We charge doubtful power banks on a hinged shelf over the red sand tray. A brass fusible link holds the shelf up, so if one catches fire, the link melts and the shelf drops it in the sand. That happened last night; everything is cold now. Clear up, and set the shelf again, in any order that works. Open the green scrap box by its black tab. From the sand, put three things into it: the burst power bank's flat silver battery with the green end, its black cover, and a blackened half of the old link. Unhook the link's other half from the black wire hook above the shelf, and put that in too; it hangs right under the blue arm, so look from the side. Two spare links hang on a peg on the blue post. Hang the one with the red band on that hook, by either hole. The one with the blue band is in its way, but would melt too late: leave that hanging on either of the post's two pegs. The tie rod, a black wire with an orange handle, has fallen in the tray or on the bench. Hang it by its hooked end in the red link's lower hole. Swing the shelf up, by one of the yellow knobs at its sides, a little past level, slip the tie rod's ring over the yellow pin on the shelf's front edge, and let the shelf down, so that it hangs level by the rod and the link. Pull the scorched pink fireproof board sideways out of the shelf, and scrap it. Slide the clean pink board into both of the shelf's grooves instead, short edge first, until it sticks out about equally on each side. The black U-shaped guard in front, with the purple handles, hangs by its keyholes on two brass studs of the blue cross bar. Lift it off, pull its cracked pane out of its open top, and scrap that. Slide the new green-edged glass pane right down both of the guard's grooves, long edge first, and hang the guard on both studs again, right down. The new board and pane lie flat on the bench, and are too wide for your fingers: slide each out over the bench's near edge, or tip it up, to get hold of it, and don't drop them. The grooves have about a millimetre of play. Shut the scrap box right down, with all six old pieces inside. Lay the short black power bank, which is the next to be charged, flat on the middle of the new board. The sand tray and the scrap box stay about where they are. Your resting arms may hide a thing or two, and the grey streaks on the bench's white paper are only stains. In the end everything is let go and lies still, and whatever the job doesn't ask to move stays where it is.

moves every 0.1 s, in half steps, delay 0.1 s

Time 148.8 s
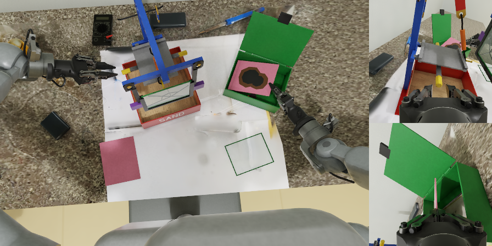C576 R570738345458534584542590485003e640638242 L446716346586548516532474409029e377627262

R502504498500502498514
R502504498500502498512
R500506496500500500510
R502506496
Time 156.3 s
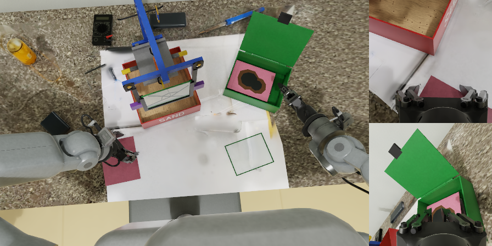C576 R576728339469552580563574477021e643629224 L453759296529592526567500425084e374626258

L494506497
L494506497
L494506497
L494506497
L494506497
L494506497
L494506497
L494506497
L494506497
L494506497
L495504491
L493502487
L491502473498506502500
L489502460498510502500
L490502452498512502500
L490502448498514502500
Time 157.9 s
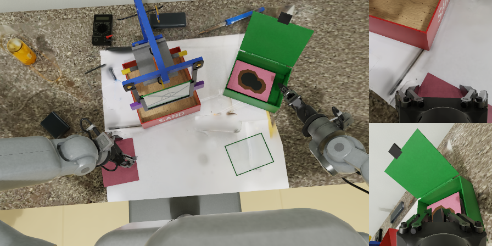C576 R576728339469552580563574477021e643629224 L452759292529592525563501422084e373625256

L488502448498516500500
L488502448498516500500
L486502450498516500500
L486502450498516502500
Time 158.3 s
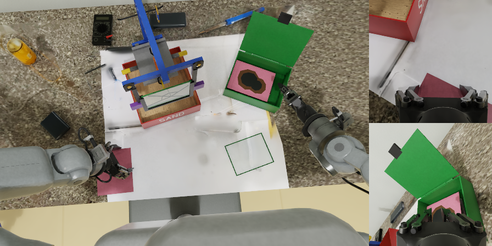C576 R576728339469552580563574477021e643629224 L450759283532592521553501415084e370623251

L482502451498516502500
L482502449498516500500e484496464
L479502453498516500500e485498460
L481502455498514500500
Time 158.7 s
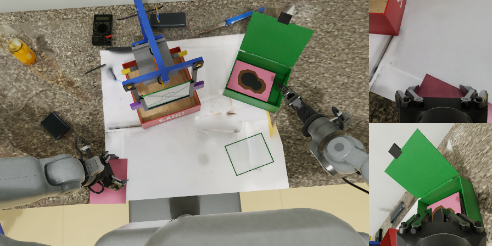C576 R576728339469552580563574477021e643629224 L447759272535592516541500409084e368621245

L482502464500512502500
L484502468500510502500
L490502479498506500500
L495502489
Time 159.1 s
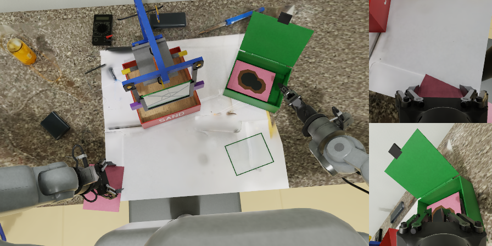C576 R576728339469552580563574477021e643629224 L445759267535593514534501406084e367620241

L500476502
L501450506
L505460509
L503486504
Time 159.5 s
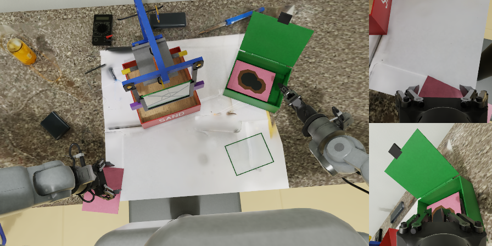C576 R576728339469552580563574477021e643629224 L445754267535593513534500406084e366617237

hold
Le497506492
L521498492512494497490
L544494487527490491490e484542452
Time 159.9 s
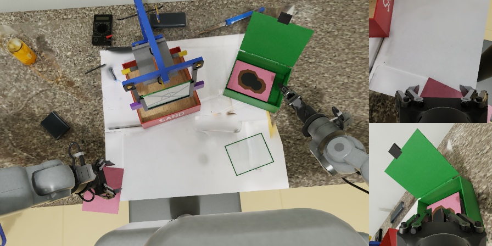C576 R576728339469552580563574477021e643629224 L445753269535592519535505407081e365619233

L554492468529490489483
L546492469531488492488
L530492465531490498489
L515492460528492501494
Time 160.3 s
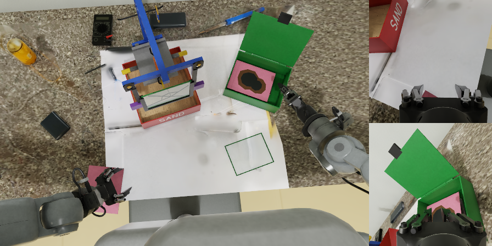C576 R576728339469552580563574477021e643629224 L453751266537584540542524412065e363627226

L499492458530494506492e498542486
L489494456531494510494e503550506
L485496454529492512493
L487496454529494512495
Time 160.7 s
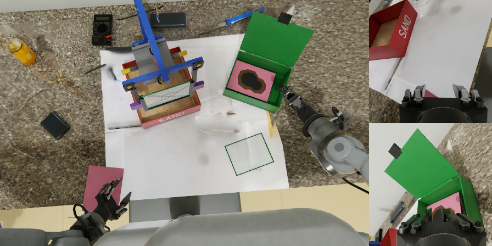C576 R576728339469552580563574477021e643629224 L452748260530573562545546423057e363636226

L485498454529496512493
L483500454531498512495
L480504451529502514492e515576474
L478506449526504517494e508558447
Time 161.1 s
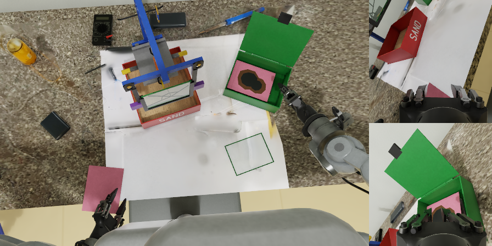C576 R576728339469552580563574477021e643629224 L449746252523558578542566438050e367653231

L464510449526506519491
L466512450524510519494
L454516448521514525491
L454518446521516525493
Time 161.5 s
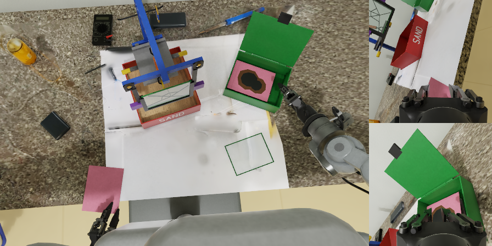C576 R576728339469552580563574477021e643629224 L444747243522545586530581450041e367660217

L456520448521516525490e500492413
L455524452521514525493
L460524461521506525492
L467524472524502521495
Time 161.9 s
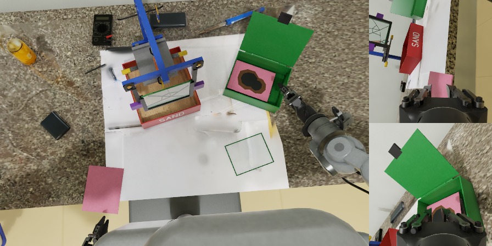C576 R576728339469552580563574477021e643629224 L436750233524533591510593464030e369660197

L476524481524494517500
L477526491524488515500
L486526498523484511500
L487522505521484509500
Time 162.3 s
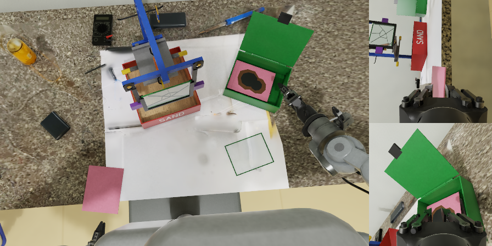C576 R576728339469552580563574477021e643629224 L435754231518520596504598479027e376663179

L491518505519486508500e571528414
L492512501509492505500e547512441
L490512501505492505500
L494510503509492505500
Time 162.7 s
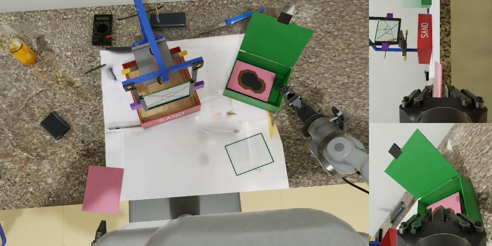C576 R576728339469552580563574477021e643629224 L434757232509510599501599490027e389669164

L501510506514490504500
L495512505514490504500e571524446
L494512503510490503500
L490510499504494502500
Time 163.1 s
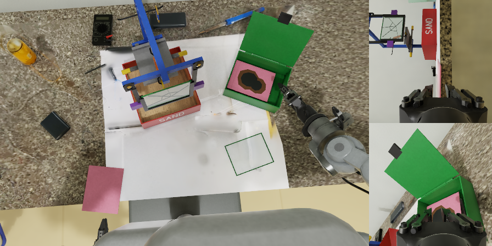C576 R576728339469552580563574477021e643629224 L434758233503501600500600499027e398673157

L496502500e513500490
hold
hold
hold
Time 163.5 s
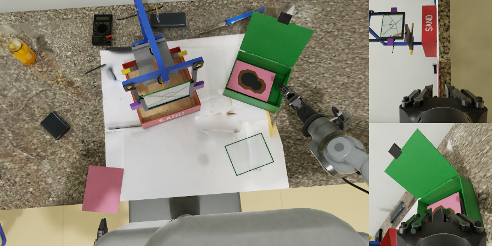C576 R576728339469552580563574477021e643629224 L434759233501500600499600500027e402674154

hold
L500502518500500500494
L500500536500500500494
L500494546502500500491e513500490
L499494542502500500494e520498482
